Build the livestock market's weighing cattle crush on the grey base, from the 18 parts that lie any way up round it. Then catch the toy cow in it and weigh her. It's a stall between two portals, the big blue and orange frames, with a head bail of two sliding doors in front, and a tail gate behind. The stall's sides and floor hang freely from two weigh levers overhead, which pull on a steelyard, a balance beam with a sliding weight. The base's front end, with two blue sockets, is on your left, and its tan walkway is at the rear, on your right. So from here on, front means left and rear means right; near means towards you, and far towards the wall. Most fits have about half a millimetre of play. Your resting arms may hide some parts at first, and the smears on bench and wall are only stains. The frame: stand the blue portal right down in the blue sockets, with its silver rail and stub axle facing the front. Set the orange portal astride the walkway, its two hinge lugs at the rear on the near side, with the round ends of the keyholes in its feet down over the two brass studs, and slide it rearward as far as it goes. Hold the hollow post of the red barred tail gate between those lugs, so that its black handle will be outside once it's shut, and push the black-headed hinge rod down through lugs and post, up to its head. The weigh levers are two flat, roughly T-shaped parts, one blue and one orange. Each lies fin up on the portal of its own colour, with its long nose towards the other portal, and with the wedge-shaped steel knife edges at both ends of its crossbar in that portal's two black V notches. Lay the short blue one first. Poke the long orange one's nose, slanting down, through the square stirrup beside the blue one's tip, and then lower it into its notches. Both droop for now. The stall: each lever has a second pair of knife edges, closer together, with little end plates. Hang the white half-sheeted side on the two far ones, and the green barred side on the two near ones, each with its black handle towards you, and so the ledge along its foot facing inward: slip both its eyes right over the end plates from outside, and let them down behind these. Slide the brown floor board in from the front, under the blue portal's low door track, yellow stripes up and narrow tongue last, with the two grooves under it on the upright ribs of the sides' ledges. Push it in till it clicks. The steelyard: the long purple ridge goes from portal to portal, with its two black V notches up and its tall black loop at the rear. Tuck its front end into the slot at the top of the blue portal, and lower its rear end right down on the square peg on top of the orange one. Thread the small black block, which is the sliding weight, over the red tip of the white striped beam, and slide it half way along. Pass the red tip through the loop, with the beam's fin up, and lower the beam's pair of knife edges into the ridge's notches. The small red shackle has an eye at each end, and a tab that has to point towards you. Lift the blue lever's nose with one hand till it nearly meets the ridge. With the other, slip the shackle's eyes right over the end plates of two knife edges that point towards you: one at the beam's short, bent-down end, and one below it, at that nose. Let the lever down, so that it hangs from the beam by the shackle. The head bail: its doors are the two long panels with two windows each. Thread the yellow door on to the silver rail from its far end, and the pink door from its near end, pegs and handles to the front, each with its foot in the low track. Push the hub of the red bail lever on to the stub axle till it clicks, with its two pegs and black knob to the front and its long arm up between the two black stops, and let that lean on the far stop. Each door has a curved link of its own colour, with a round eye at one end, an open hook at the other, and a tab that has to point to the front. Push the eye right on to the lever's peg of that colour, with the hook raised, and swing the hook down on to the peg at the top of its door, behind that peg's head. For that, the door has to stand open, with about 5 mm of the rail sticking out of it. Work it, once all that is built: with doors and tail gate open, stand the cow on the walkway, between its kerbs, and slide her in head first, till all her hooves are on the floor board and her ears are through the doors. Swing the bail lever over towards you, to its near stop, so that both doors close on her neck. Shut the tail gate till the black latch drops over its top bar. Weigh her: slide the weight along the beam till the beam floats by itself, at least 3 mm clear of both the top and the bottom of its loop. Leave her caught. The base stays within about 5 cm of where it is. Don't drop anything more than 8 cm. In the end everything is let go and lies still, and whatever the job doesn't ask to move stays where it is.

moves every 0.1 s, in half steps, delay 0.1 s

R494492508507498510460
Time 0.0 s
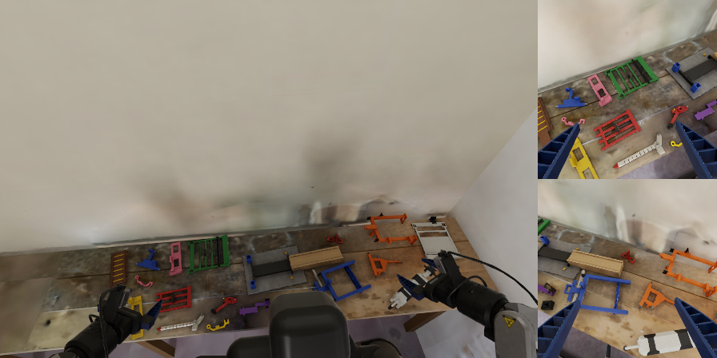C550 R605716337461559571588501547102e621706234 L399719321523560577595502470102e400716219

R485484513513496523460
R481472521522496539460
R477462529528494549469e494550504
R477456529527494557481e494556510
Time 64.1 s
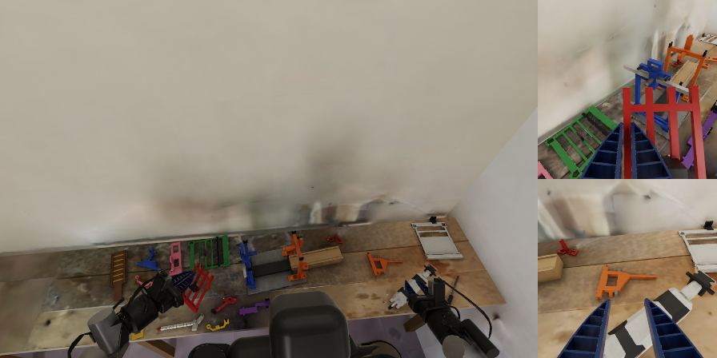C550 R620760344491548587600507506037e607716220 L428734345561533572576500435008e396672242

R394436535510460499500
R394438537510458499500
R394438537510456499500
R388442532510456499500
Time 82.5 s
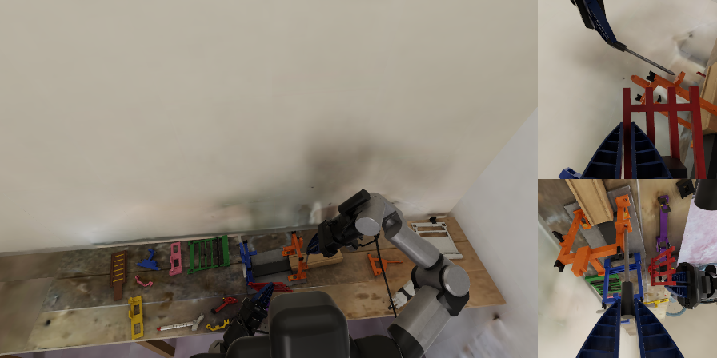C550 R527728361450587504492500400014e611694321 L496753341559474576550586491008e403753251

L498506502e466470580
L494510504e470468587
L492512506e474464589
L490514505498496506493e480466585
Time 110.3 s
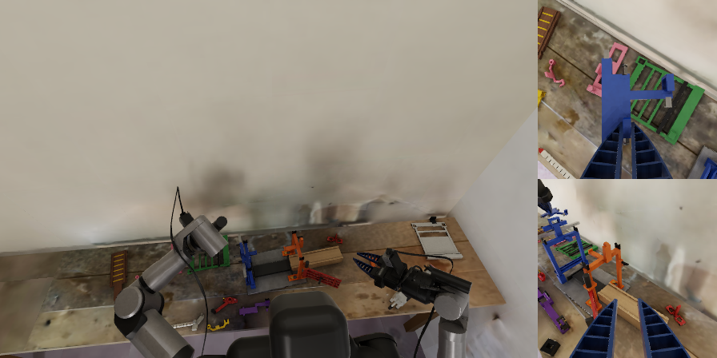C550 R569734356428532562565500576022e614748261 L421748377461586533576510564008e404702311

L564458499500514504493
L574460500498516502493
L576458498498516502493
L590454497498518502493
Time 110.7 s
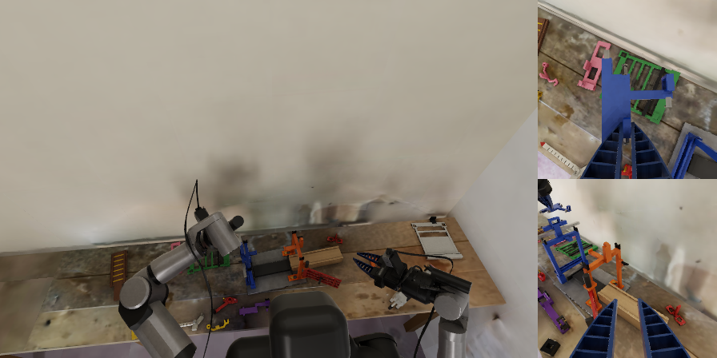C550 R569734356428532562565500576022e614748261 L435740377463586535583513555008e411692316

L604450495498520502493
L616452494500524502493
L621456490500526502493
L623472484500530502493
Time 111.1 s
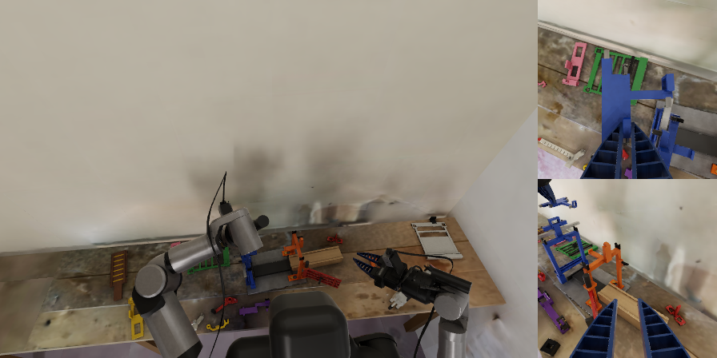C550 R569734356428532562565500576022e614748261 L457731375468586539590514541008e423683320

L623484480500534502493
L598514465500528500493e542474502
L571536451500520498493e520474495
L528548457500512502493
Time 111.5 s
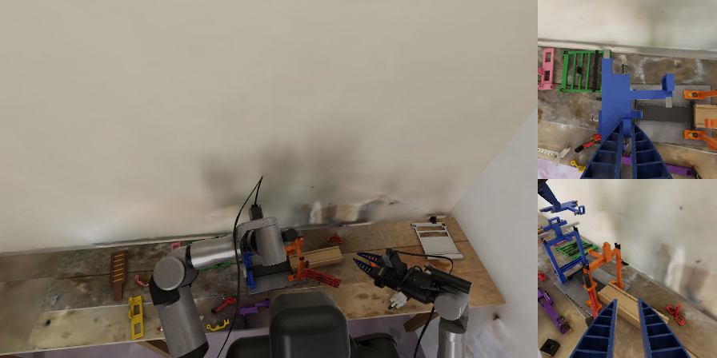C550 R569734356428532562565500576022e614748261 L480731369477587545597514522008e434678323

L510554464502506502493
L493556480
L484550491e484498493
L486528497e488488491
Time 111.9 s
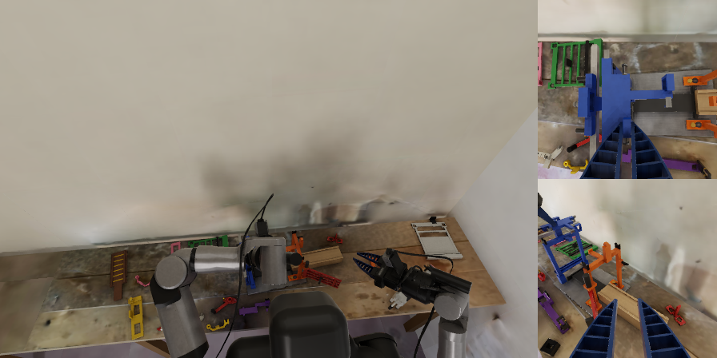C550 R569734356428532562565500576022e614748261 L482742363479586546597515518008e434679323

L494504500
hold
hold
hold
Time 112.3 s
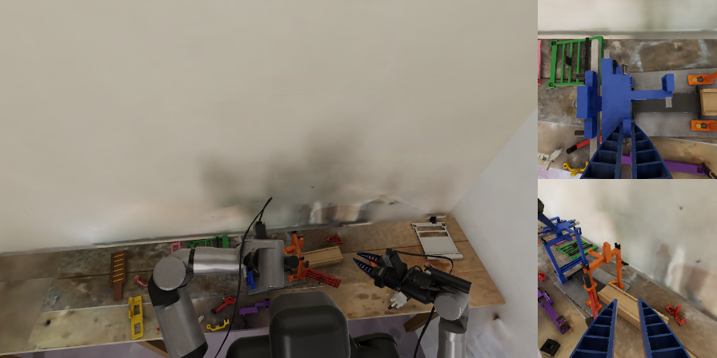C550 R569734356428532562565500576022e614748261 L480744363478586546597515518008e433678322

L500504500
L498506500
L498508500
L496510500
L496508500e496490494
L496508500e496488492
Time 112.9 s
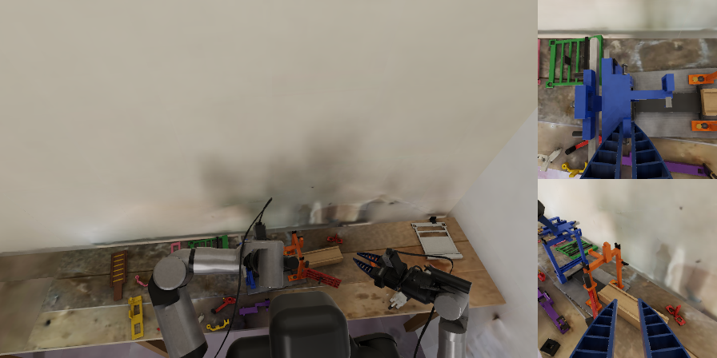C550 R569734356428532562565500576022e614748261 L480745363478586546597515518008e432678322

L496504500500502500493
L496506498
L496506500
L496508500
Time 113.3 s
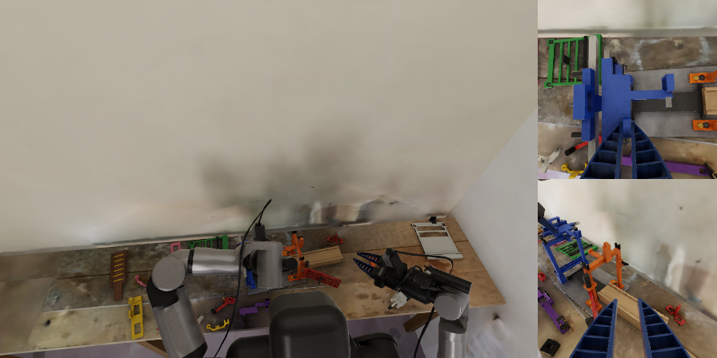C550 R569734356428532562565500576022e614748261 L480746363479586546597515517008e432677322

L498508500
L498508500
L498510500
L498510498
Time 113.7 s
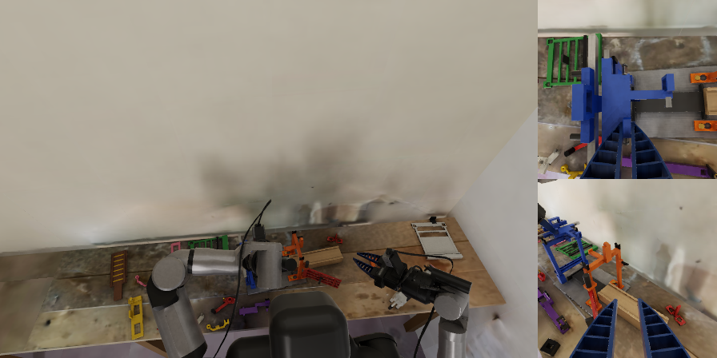C550 R569734356428532562565500576022e614748261 L479747363479586546597515517008e432677322

L498508498
L500508500
L500510500
L500510500
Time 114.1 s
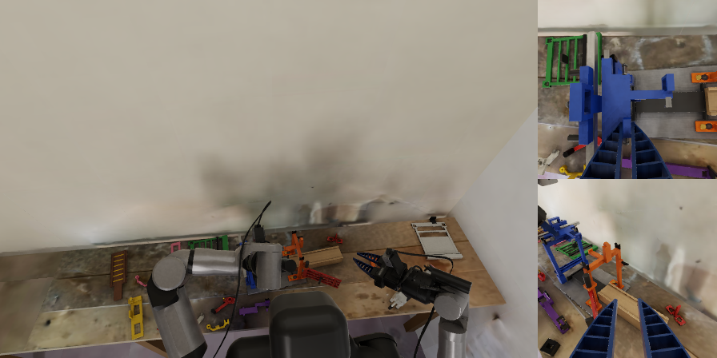C550 R569734356428532562565500576022e614748261 L479749363479586546597515518008e431678322

L500510498
L500508498
L500506500
L500504500
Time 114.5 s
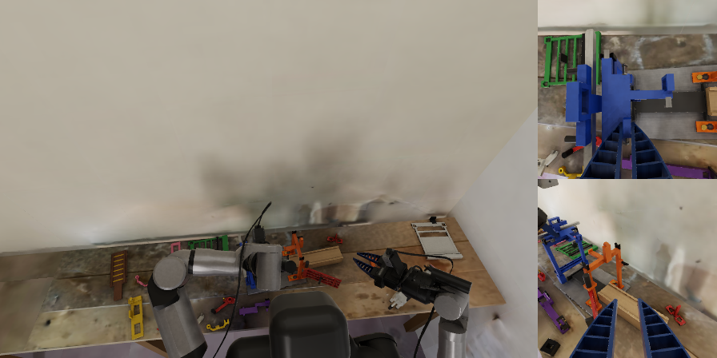C550 R569734356428532562565500576022e614748261 L479750363479586546597515518008e431678322

L500504498
L500504498
L500504498
L500500500
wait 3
L500500500500500500514
L500500500500500500508
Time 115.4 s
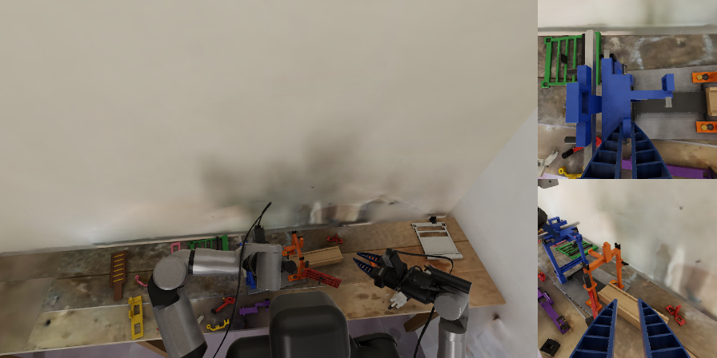C550 R569734356428532562565500576022e614748261 L479750363479586546597515517009e431678322

L500500500500500500505
hold
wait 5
L502488494
L507476488
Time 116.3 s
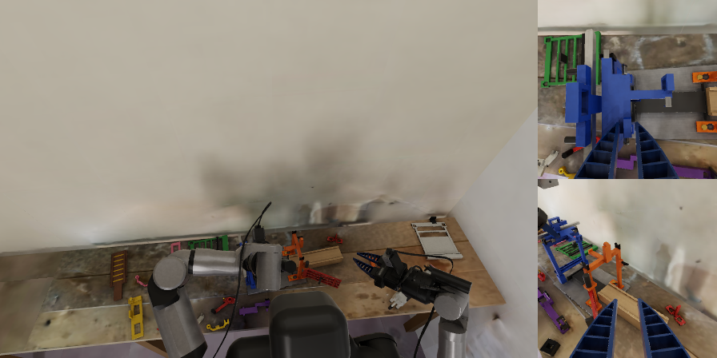C550 R569734356428532562565500576022e614748261 L479750363479586546597515517016e432678322

L511462483
L511456479
L509470486
L502488498
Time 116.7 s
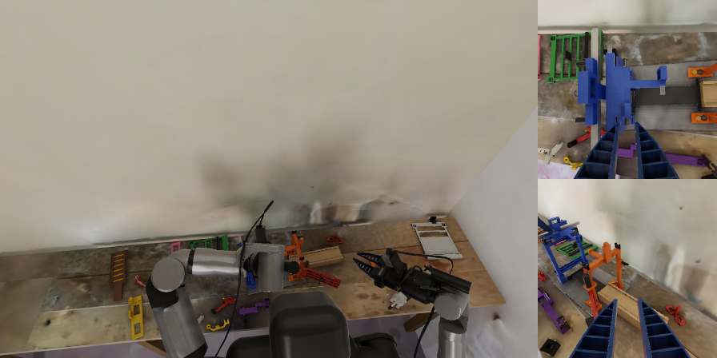C550 R569734356428532562565500576022e614748261 L481743359479586546597515517016e433675321

hold
hold
R500502502498502500514 L495490516506502490500
R500502502496502498514 L492482532513502481500
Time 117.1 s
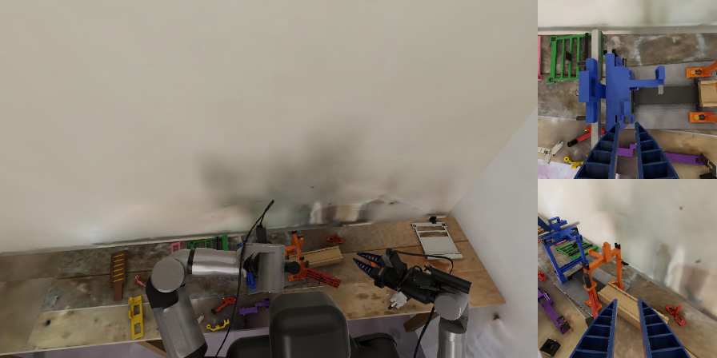C550 R569734356428532562565500576025e614748261 L481742359480586547598513517016e431675320

R502504500494504498508 L494480548526504467500
R504506500492506498500 L501478554534510460500
R508510502490508496500 L496478584530510465500
R510512502490508496500 L494476614527510475500
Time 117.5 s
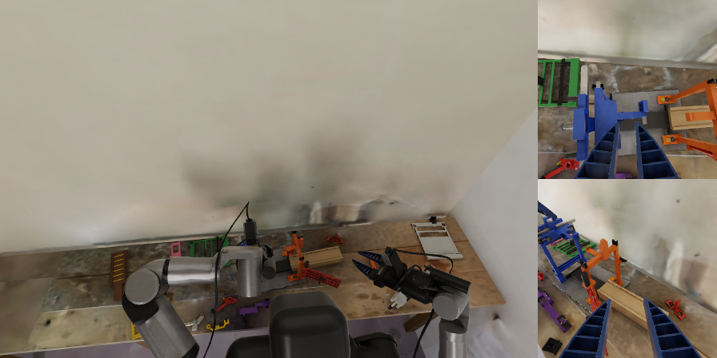C550 R570735356431536563568503573035e615746260 L482737371503577564599487511016e417678314

R512516503488510495500 L484488627527508479500
R516518503486512495500 L476502625525510483500e466560498
R518522503486512495500 L448530612525510489500e457568488
R522528503484514493500 L427548596525510489500
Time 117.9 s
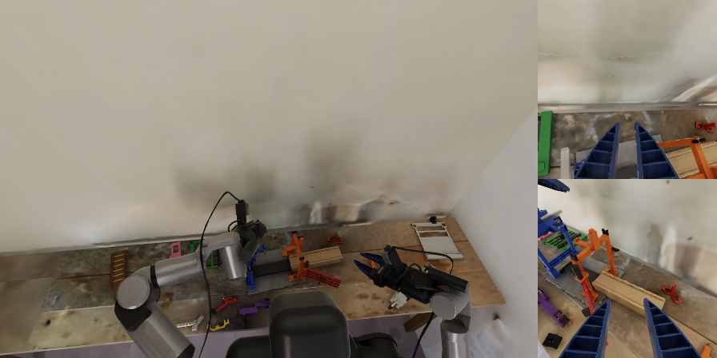C550 R573739357436543564573508568035e617744259 L479734397520560577596472496016e408687311

R526534503484514493500 L399566557518510495500
R528534503484514495500 L381568526516510499500
R528536505484514495500 L374562492514510501500
R530536507486514495500 L371554470512508503500
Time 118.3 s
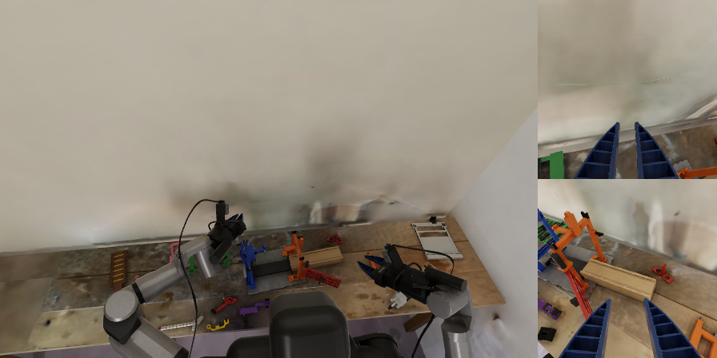C550 R578746358445553565580511559035e619741258 L461744407531546583594470482016e397697301

R530536505488514495500 L388538452510508502500
R530538505488514495500 L407524443510508502500
R528538505486514497500 L433512447508508502500
R528536505488514497500 L452510456504506504500
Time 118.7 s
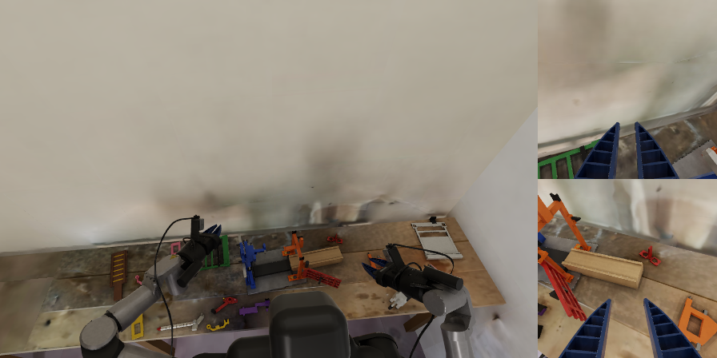C550 R584753359453560565586513550035e620739257 L440750398536539585592473473016e388698284

R528536507488514495500 L468504462504504502500
R528538507488514495500 L474502467504504502500
R528538507490514498500 L480502469
R528538507490514498500 L481500471502504502500
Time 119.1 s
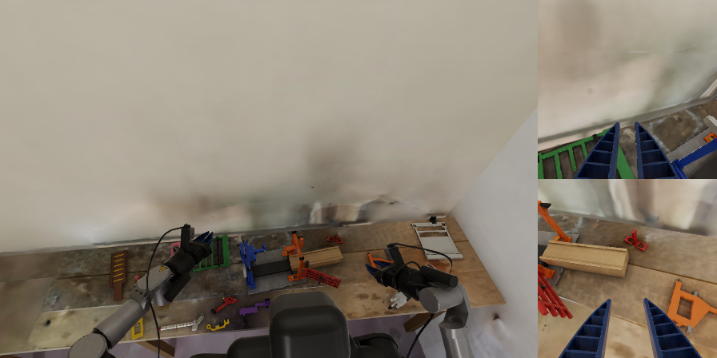C550 R590761360461566564591514540035e621738257 L434750391539537585592476469016e385699274

R526538507490514496500e508486500 L485498471502506502500
R526538507490514496500e510484502 L483500473502504502500
R526540507488514495500 L487498473
R526540509488516497500 L489498471502504502500
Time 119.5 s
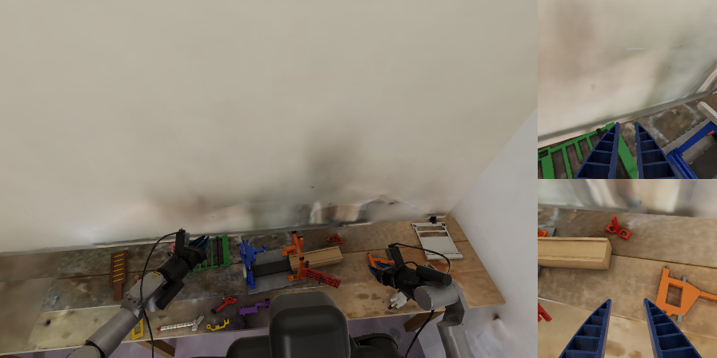C550 R595769362470572563594514530035e622736257 L431748386541535584591478465016e384699268

R521538511490516496500 L492496468504506502500
R521538511492516496500 L492494468504504502500
R519536513492514496500 L492492462504506502500
R519538513490516496500 L494490458504508504500
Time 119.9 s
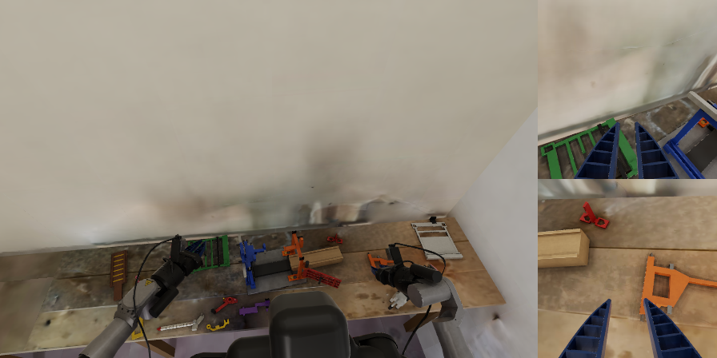C550 R600777364479577561598513518035e622736259 L429746380544533584590480461016e384699261

R515534513492514496500 L497486448504510506500
R511532513492512496500 L501480440506512506500
R511528513494514498500 L510476424507516510500
R509524512494512498500 L519470409509522512500
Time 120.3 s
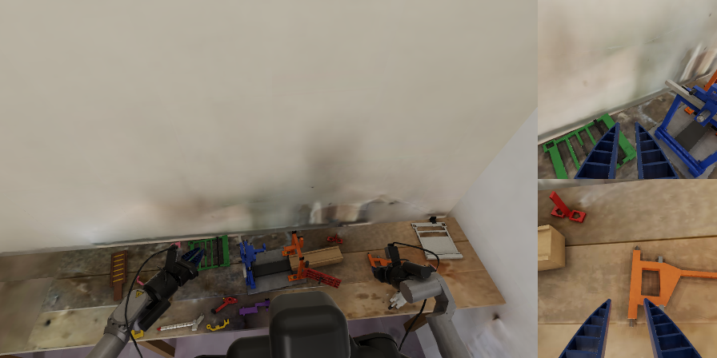C550 R603784366488581558599510507035e622737263 L430742368549531581587487452016e386699249

R505522510494510498500e505494518 L515468401511528515500
R505518510496510496500e505494516 L505468400511530519500
R506514508498508496500 L482476429505516512500
R502510506498506498500 L462484458
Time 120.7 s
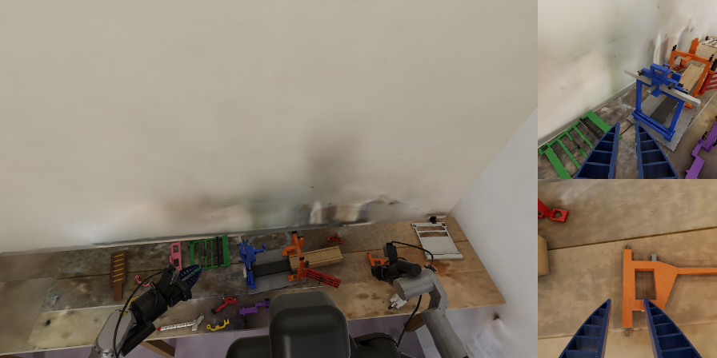C550 R605788368493583556600508499035e623737267 L432736349561532572576500435016e390699234

R502504504 L471494483
L488500495e502510494
Le500510498
hold
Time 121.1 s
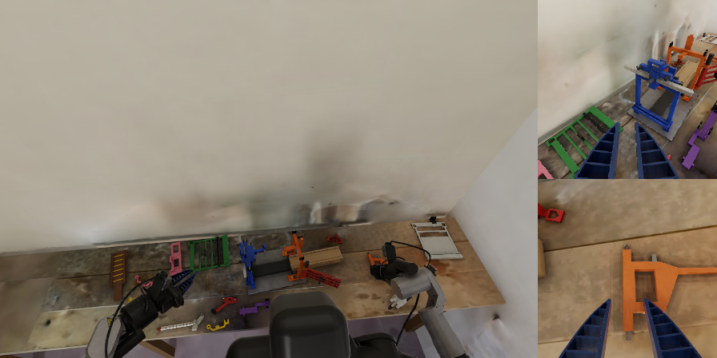C550 R604789369495583556600508498035e623738268 L428734345561532572576500435016e392700230

hold
hold
hold
hold
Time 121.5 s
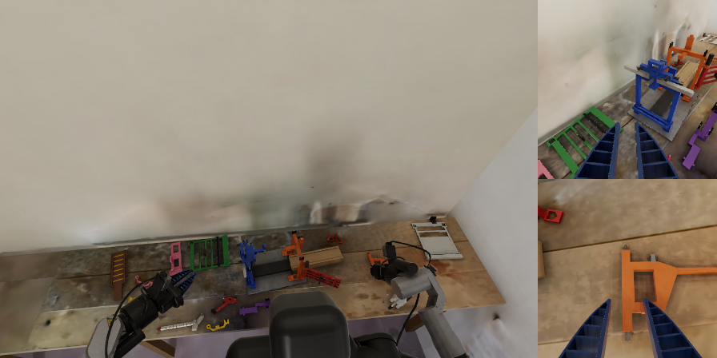C550 R605789369495583556600508497035e622738268 L428734345561532572576501435016e392701230

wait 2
R499516510
R497532520
R493540524
R493540524
R495530520
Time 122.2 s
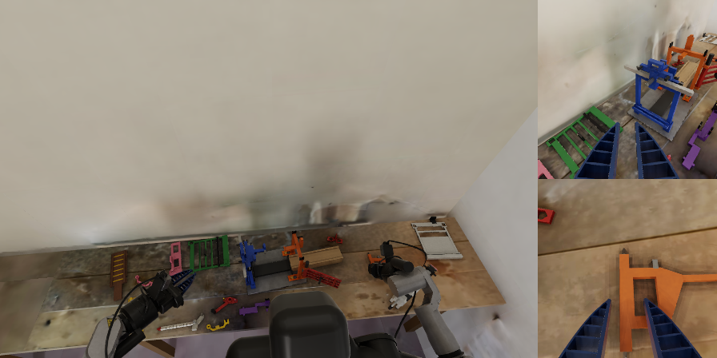C550 R605795373496583556600507497035e621740271 L428734345561532572576500435016e392701229

R495520514
R496508508
R496502502
hold
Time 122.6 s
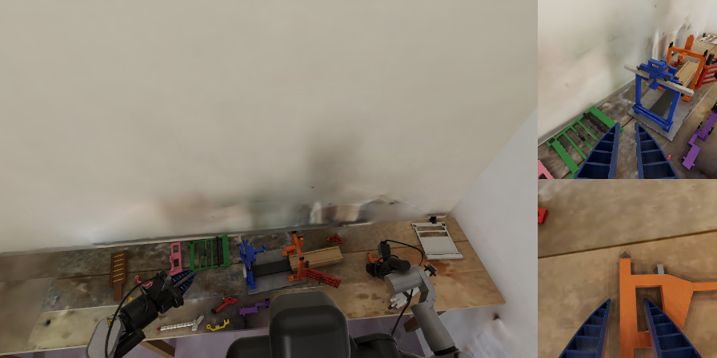C550 R604799375496583555600507497035e620742273 L428734345561532572576500435016e392701229

hold
R498500500498498500465
R498500500498498500465
R500500500500500500480
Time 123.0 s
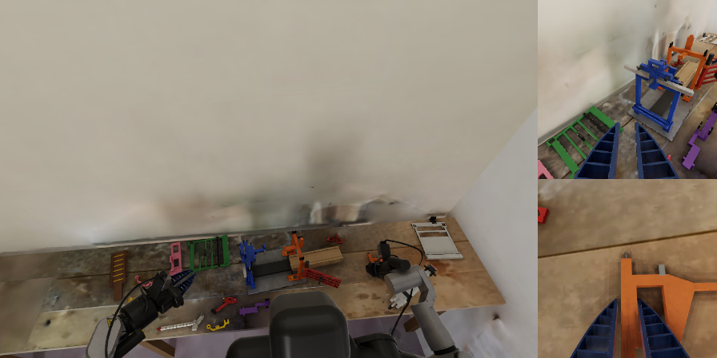C550 R604799375495583555600507498018e620742273 L428734345561532572576500435016e392701229

R500500500500500500485
R500500500500500500485
R500500500500500500485
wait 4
R500500500500500500521
R500500500500500500521
R500500500500500500516
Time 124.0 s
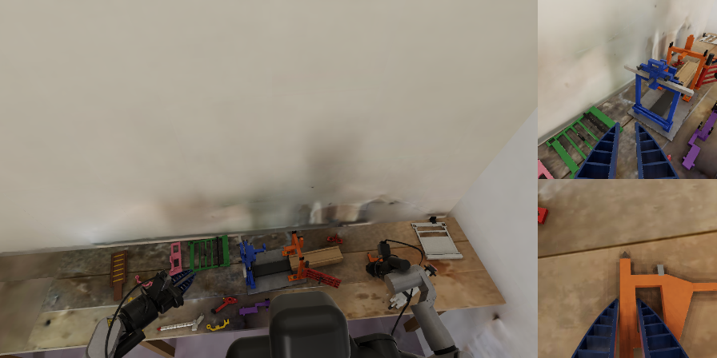C550 R604799375495583555600507497026e620742273 L428734345561532572576500435016e392701229

hold
hold
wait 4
R500492496
R501486490
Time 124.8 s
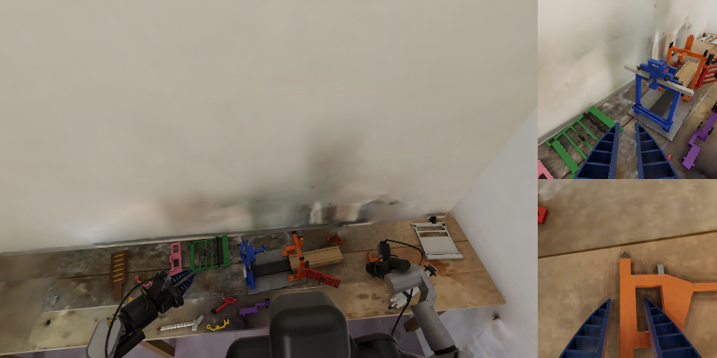C550 R604799375495583555600507497035e620741273 L428734345561532572576500435016e392701229

R501472482
R503462476
R503460476
R503464478
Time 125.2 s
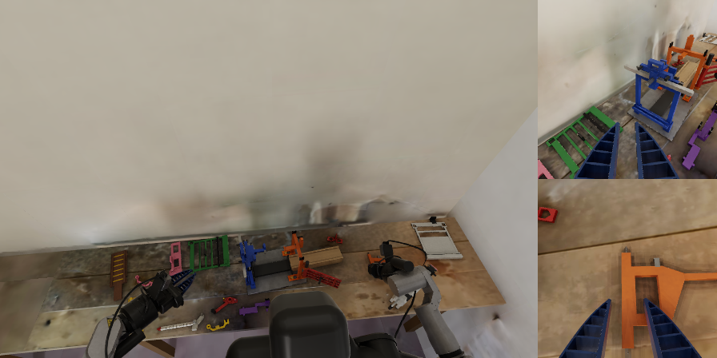C550 R604793371495583555600508497035e622739270 L428734345561532572576500435016e392701229

R503480488
R502494496
hold
hold
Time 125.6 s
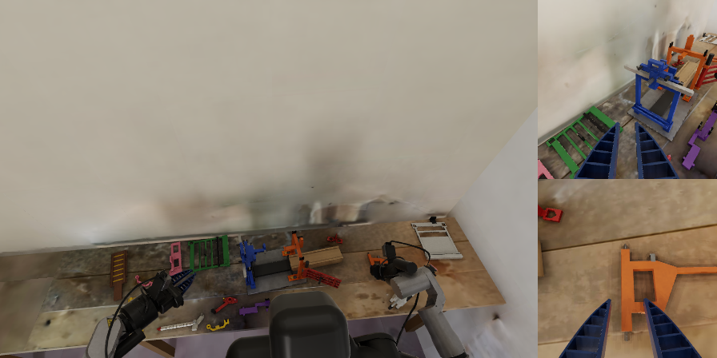C550 R605790369495583555600507497035e623737269 L428734345561532572576500435016e392701229

hold
R500494494492500502500
R501490486484498501500
R505476470476498499500
R506470452470498500500
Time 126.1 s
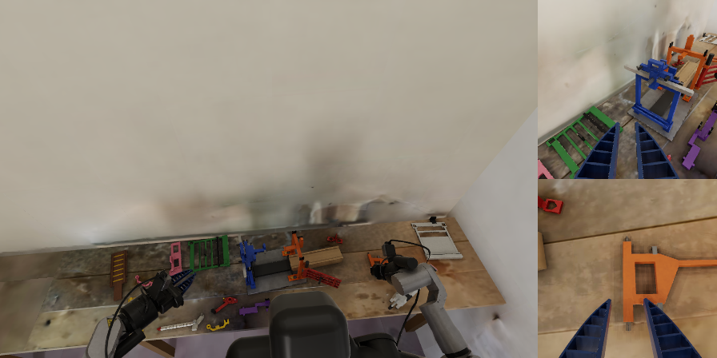C550 R604788365494588547600508498035e624734272 L428734345561532572576500435016e392701229

R508478468476498499500
R507492486482500497500
R500500494490500499500
R502500500
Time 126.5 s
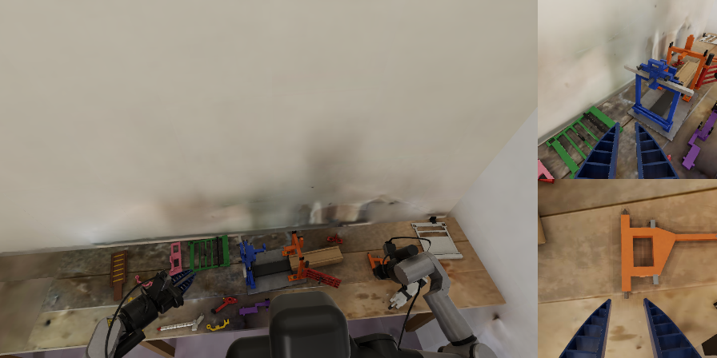C550 R605785359494594532600508497035e627728277 L428734345561532572576500435016e392701229

hold
hold
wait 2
R498518506
R495536512
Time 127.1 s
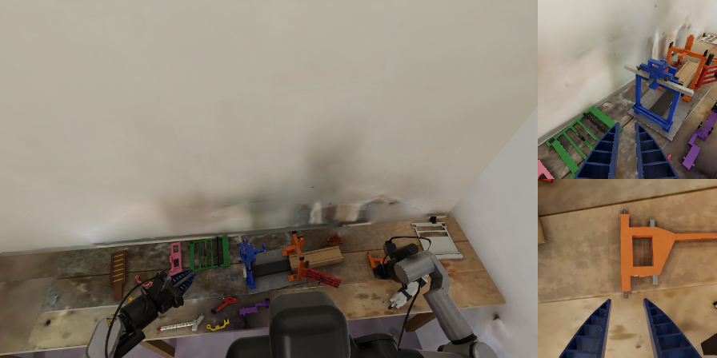C550 R605786360494595532600508497035e627728278 L428734345561532572576500435016e392701229

R495544512
R495544512
R496534510
R496522508
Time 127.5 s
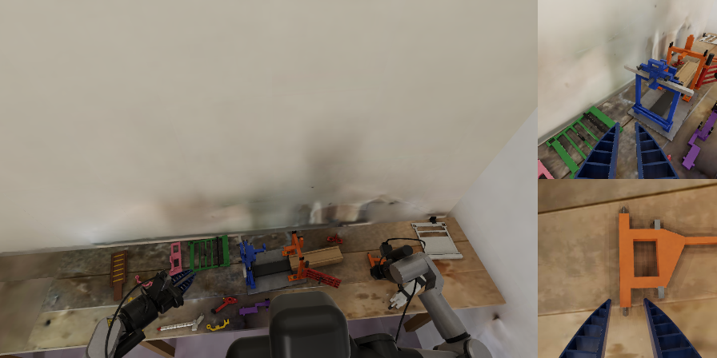C550 R604794362494595531600507497035e626731279 L428734345561532572576500435016e392701229

R498510506
R500504502
hold
hold
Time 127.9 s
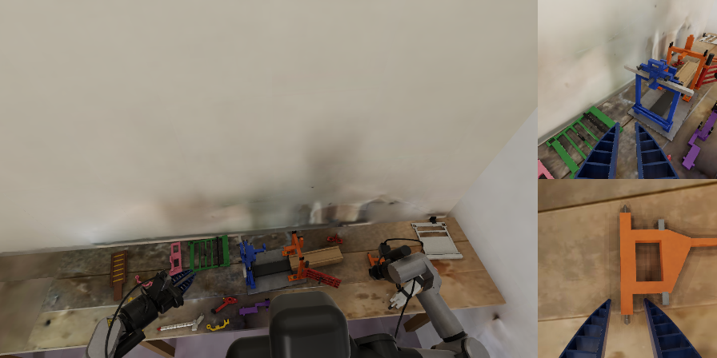C550 R604796363494595531600508497035e625732280 L428734345561532572576500435016e392701229

R500502500500500498465
R500500500500500498465
R496500500500500500480
R498500502500500500489
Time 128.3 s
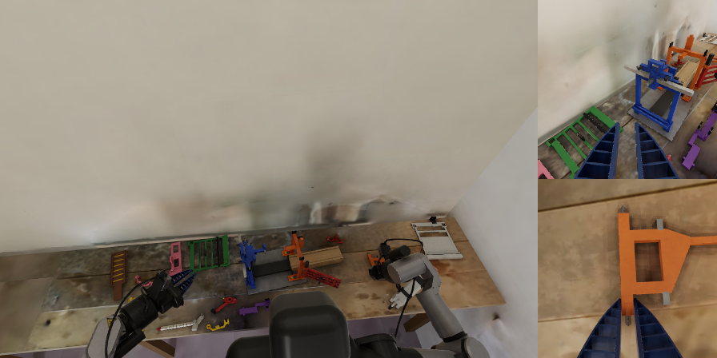C550 R604796363494595531600507497012e625732280 L428734345561532572576500435016e392701229

R498500502500500500489
R500500500500500500489
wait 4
R500484500 L517496511504496490505
R500468500 L535490520507490480505
